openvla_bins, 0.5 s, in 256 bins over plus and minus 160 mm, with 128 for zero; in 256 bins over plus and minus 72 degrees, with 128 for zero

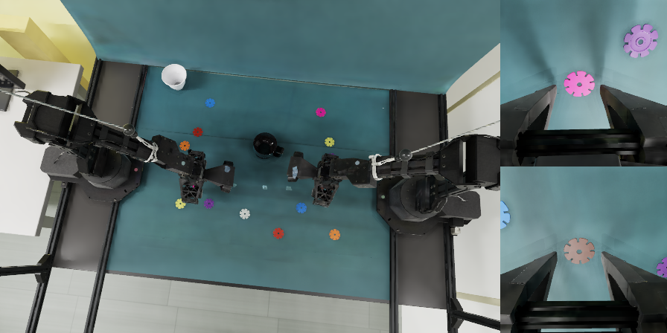R 220 60 1050, -2 25 97, 24 -94 25, 43. L -166 51 1047, -1 26 97, -11 96 -26, 44. Camera 1048, 1 -26 -97

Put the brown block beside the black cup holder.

130 131 136 128 128 128 170 128 129 128 128 128 128 171
